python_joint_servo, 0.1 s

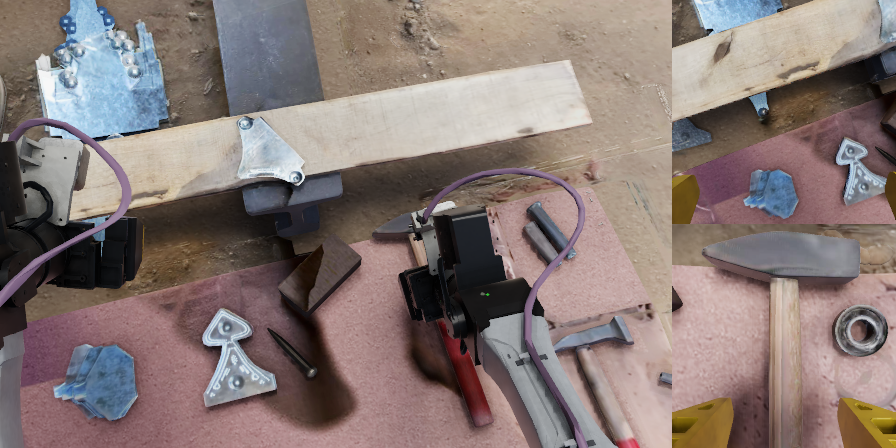R joints 19 91 54 -31 -2 -5, 330 -112 65, 37 15 -92, 40 -92 1, 54. L joints 13 76 94 -81 6 10, 276 276 292, 46 0 -89, 2 -100 1, 94. Camera 63 -9 1063, 31 3 -95, 11 -99 0
right.servo_j([0.324, 1.586, 0.951, -0.532, -0.030, -0.080])
right.gripper.move(0.054)
left.servo_j([0.222, 1.333, 1.642, -1.412, 0.104, 0.183])
left.gripper.move(0.094)

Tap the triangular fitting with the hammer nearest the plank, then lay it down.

right.servo_j([0.329, 1.626, 0.973, -0.515, -0.024, -0.068])
right.gripper.move(0.040)
